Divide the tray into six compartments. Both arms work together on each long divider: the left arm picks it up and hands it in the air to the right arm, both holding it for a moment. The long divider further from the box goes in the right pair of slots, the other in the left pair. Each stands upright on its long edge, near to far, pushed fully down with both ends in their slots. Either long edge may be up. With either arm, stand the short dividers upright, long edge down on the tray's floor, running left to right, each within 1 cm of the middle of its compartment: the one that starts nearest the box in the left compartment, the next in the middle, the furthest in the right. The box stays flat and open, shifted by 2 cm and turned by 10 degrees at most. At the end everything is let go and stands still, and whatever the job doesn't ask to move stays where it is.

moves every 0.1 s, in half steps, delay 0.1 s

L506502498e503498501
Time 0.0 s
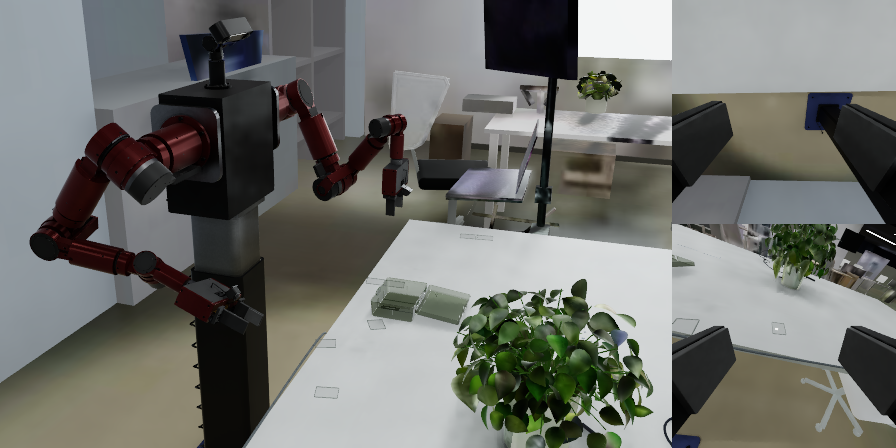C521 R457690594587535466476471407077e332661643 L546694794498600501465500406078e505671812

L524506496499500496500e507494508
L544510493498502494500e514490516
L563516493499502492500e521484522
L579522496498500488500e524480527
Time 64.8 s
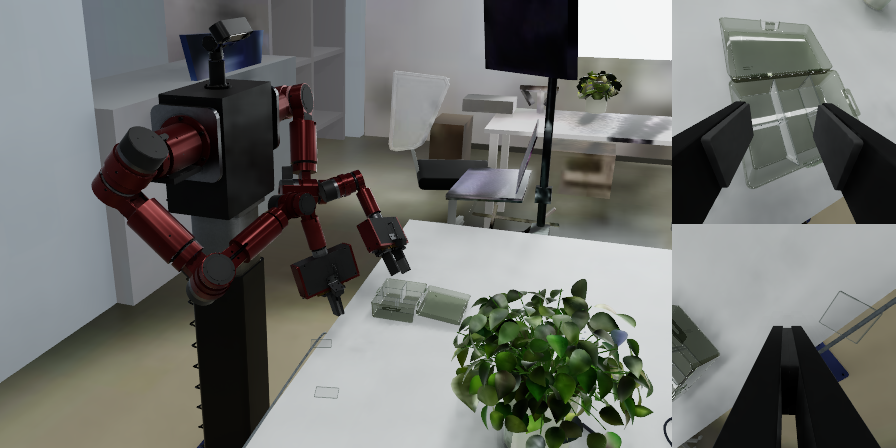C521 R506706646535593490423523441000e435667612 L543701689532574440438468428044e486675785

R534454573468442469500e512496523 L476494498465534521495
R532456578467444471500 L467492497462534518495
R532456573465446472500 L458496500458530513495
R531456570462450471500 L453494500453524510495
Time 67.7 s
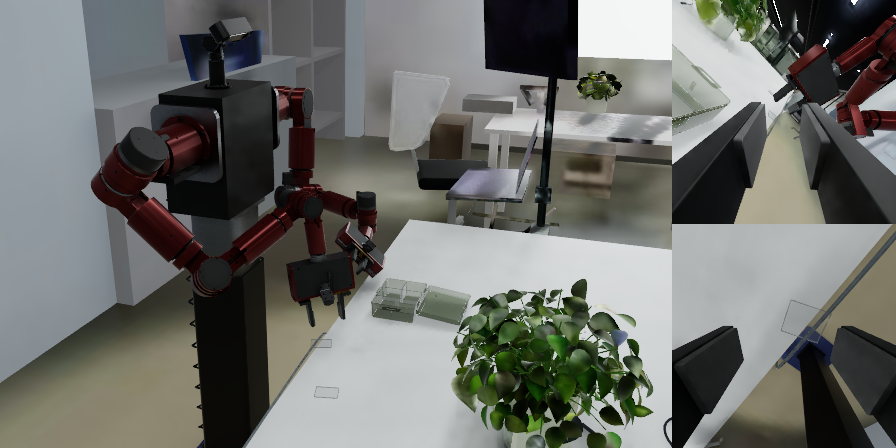C521 R494711630507600495402506479065e433671615 L513695686486501401429431509025e478685805

R486510473502520512500
R493504487500510506500
Re501502510
hold
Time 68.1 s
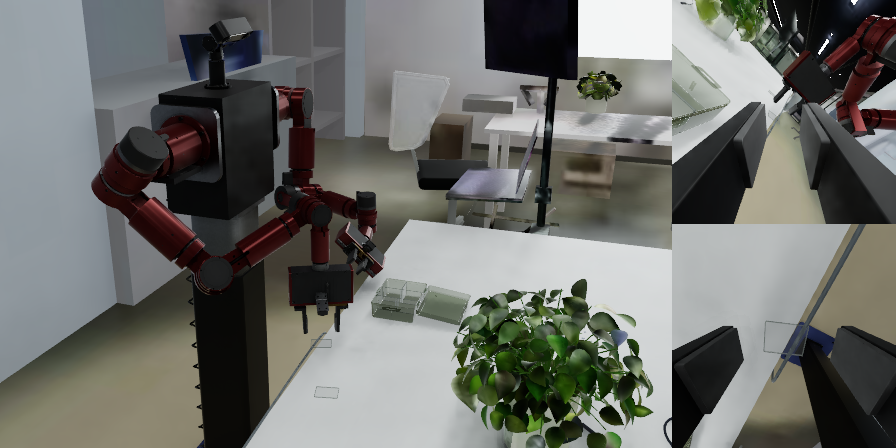C521 R493712626501600495401500487065e434670614 L513695686486501401429431509025e478685805

hold
hold
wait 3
R500508500500504500495
R498514501500506500495
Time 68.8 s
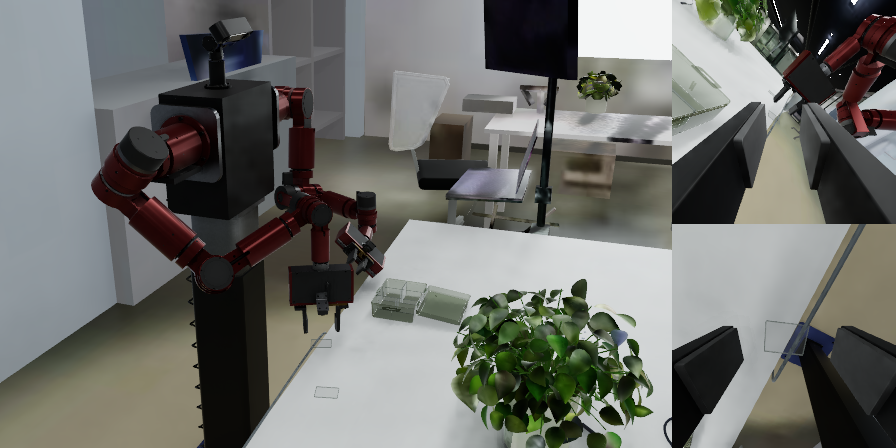C521 R493712626501600495401500489062e434671615 L513695686486501401429431509025e478685805

R498526501500508500495
R498536501500512500500
R496536499501512502500
R497536499501510502500
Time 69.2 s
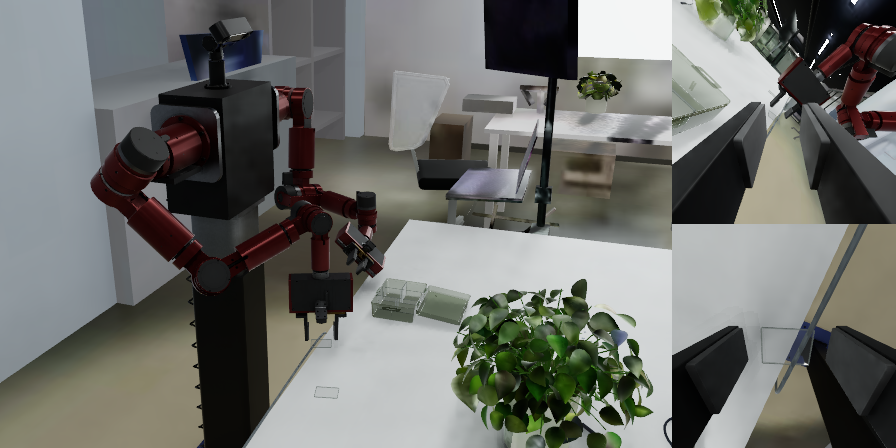C521 R492719626500600495400500497058e432672616 L513695686486501401428431509025e478685805

R497526499500508500500
R496516501
R498508501
R500504500
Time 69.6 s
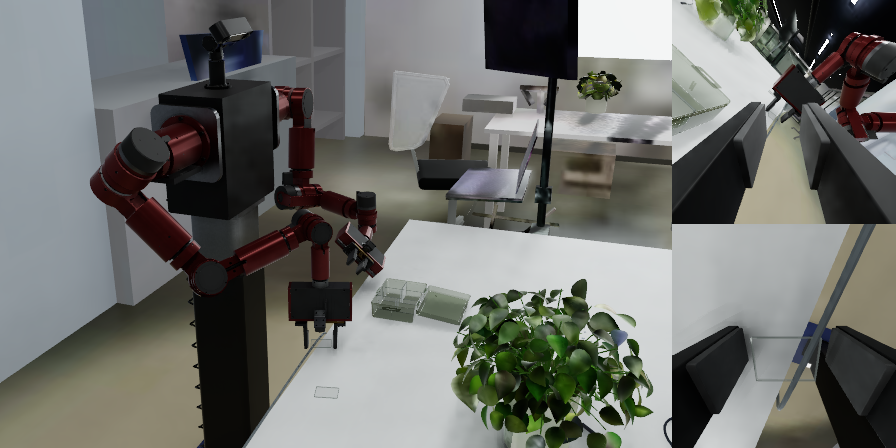C521 R492723627500600495400500500058e430673617 L513695686486501401428431509025e478685805

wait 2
R500500500
hold
R500500500500500500495
R500500500500500500495
R500498500500500500495
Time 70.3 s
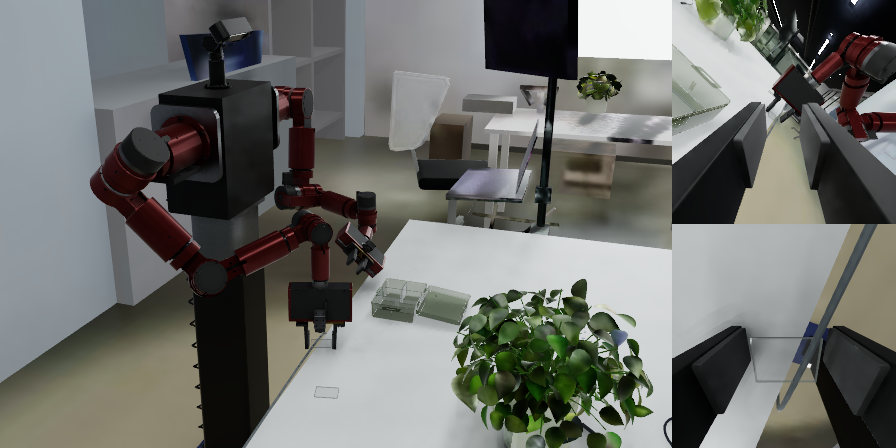C521 R492723627500600495400500500053e430673617 L513695686486501401429431509025e478685805

R500498500500500500495
R500500500500500500495
R500500500500500500495
R500500500500500500495
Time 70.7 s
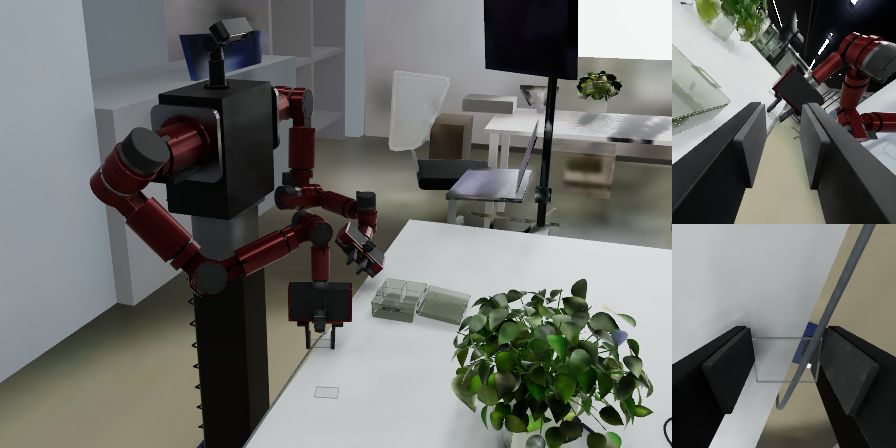C521 R492723627500600495400500500048e430673617 L513695686486501401428431509025e478685805

R500500500500500500495
R500500500500500500495
R500494500500500500509 L500500500498500501500
R500488500
